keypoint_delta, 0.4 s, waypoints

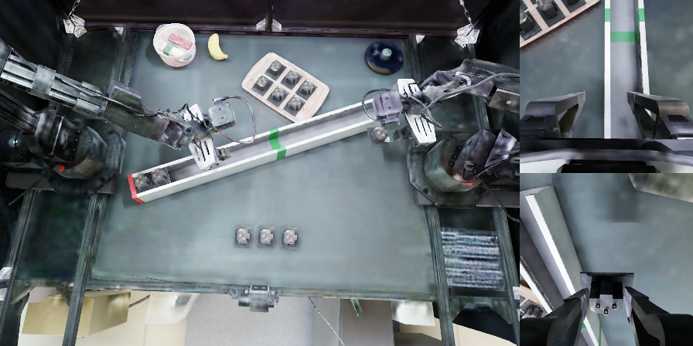R 293 694 317, -31 95 -5, 16 0 -99, 31. L -90 743 306, 52 83 19, 32 1 -95, 54. Camera 813, 0 96 30, 100 1 0

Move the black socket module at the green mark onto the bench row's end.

R413515387506501496496501516 L477488465503498493502500502
